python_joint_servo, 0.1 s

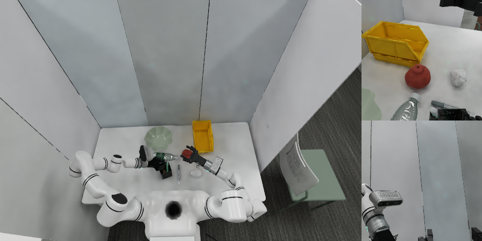R joints 1 103 -114 -70 -25 -60 51, 352 -62 275, 52 84 15, 85 -52 -3, 62. L joints -51 -61 173 95 167 -15 -233, 329 77 154, 23 -71 -66, -95 -31 0, 24. Camera -173 -30 1371, 57 -1 -82, -3 -100 -1
right.servo_j([0.022, 1.801, -1.986, -1.223, -0.433, -1.053, 0.888])
right.gripper.move(0.062)
left.servo_j([-0.882, -1.058, 3.021, 1.653, 2.911, -0.270, -4.074])
left.gripper.move(0.024)

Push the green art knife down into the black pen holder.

left.servo_j([-0.870, -0.943, 3.005, 1.812, 2.902, -0.213, -4.073])
left.gripper.move(0.040)
